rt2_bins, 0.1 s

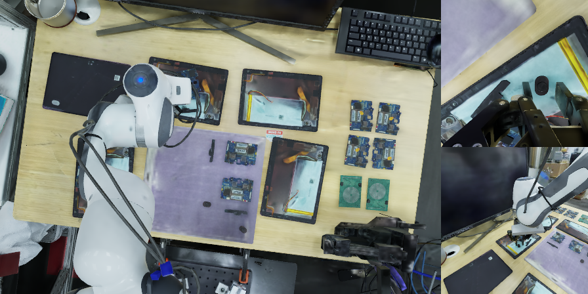R 628 172 35, 0 0 -100, 61 79 0, 33. Camera 522 1 1103, -1 0 -100, 13 -99 0

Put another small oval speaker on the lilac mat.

0 128 128 127 128 128 129 160
